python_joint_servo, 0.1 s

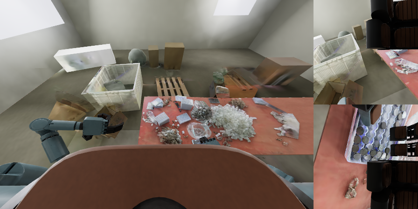R joints 110 -75 -133 13 25 -90 10, 284 -406 29, 17 -8 -98, -97 17 -18, 34, tips -73 -75 107, -76 -117 114, -55 -131 113, -14 -82 62, 6 -92 53. L joints -89 -73 -134 104 -88 -125 -36, 361 362 317, 82 31 -48, 30 -95 -10, 147, tips -81 47 121, -118 210 87, -92 222 82, -12 82 61, 8 92 53. Torso joints 93. Base. Camera 59 1 868, 64 0 -77, -1 -100 -1
right.servo_j([1.916, -1.301, -2.323, 0.222, 0.435, -1.569, 0.179])
right.gripper.move(0.034)
right.move_thumb(-0.073, -0.075, 0.107)
right.move_index(-0.076, -0.117, 0.114)
right.move_middle(-0.055, -0.131, 0.113)
right.move_ring(-0.014, -0.082, 0.062)
right.move_little(0.006, -0.092, 0.053)
left.servo_j([-1.551, -1.282, -2.336, 1.820, -1.535, -2.180, -0.627])
left.gripper.move(0.147)
left.move_thumb(-0.081, 0.047, 0.121)
left.move_index(-0.118, 0.210, 0.087)
left.move_middle(-0.092, 0.222, 0.082)
left.move_ring(-0.012, 0.082, 0.061)
left.move_little(0.008, 0.092, 0.053)
torso.move(0.093)
base.move(0.000, 0.000, 0.000)

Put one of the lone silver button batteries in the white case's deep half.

right.servo_j([1.921, -1.304, -2.333, 0.225, 0.442, -1.564, 0.181])
right.gripper.move(0.025)
right.move_thumb(-0.073, -0.076, 0.105)
right.move_index(-0.074, -0.112, 0.112)
right.move_middle(-0.053, -0.127, 0.111)
